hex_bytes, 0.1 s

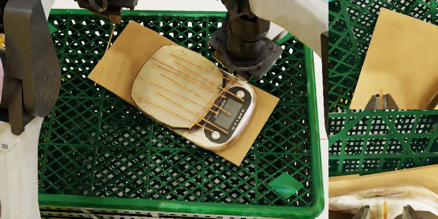R 89 682 350, 0 100 -1, 75 0 -66, 22. L -127 641 444, 0 100 -1, 97 0 -24, 2. Camera 737, -6 92 38, 100 6 0

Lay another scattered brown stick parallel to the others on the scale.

8067FB8098057F2803C21800800800800800800FD1
